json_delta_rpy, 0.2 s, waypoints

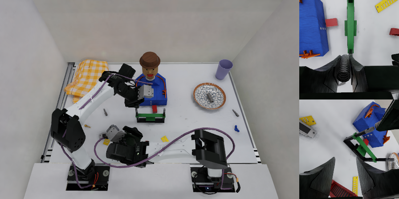R 172 91 131, 86 27 -44, 50 -64 58, 46. L 307 62 167, 3 -58 -81, -100 0 -3, 19. Camera -139 -17 935, 53 2 -85, 1 -100 -2

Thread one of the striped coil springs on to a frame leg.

{"right": {"position": {"x": 0.0, "y": -0.1, "z": -0.1}, "rotation": {"roll": 0.0, "pitch": 0.1, "yaw": 0.1}, "grip": 0.49}, "left": {"position": {"x": -3.0, "y": 0.0, "z": 1.0}, "rotation": {"roll": 0.3, "pitch": 0.6, "yaw": 0.0}, "grip": 0.00}}
